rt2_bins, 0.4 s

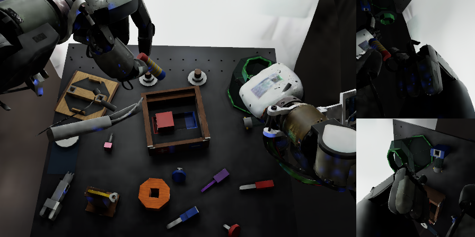R 471 -186 85, -5 31 -95, -95 -30 -5, 67, tips 38 117 69, 41 25 77, 23 74 2, 36 73 -13, 47 71 -29. L 479 28 278, -16 -75 -64, 99 -13 -10, 14, tips 35 -89 74, 32 -48 77, 25 -73 17, 41 -70 5, 56 -67 -8. Camera 165 -14 701, 46 -1 -89, -2 -100 0

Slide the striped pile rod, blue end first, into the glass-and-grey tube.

0 169 126 166 123 120 123 54 128 129 128 128 127 128 128 128 128 128 128 128 128 128 128 128 128 128 128 128 128 255 128 128 128 128 128 128 128 128 128 128 128 128 128 128 128
